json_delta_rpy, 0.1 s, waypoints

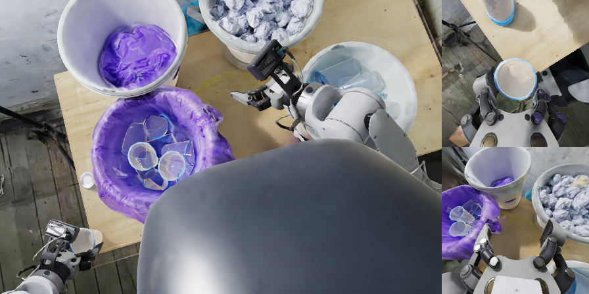R 414 -103 302, 69 55 -47, 61 -79 -5, 109. L 146 403 71, 43 -26 -86, -51 -86 0, 74. Camera 177 17 957, 15 -4 -99, -24 -97 0

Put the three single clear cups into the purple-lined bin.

{"right": {"position": {"x": 8.0, "y": -24.2, "z": 0.8}, "rotation": {"roll": -0.6, "pitch": -0.5, "yaw": -2.1}}, "left": {"position": {"x": -0.9, "y": 0.9, "z": -0.3}, "rotation": {"roll": 0.1, "pitch": 0.3, "yaw": 0.2}, "grip": 0.56}}
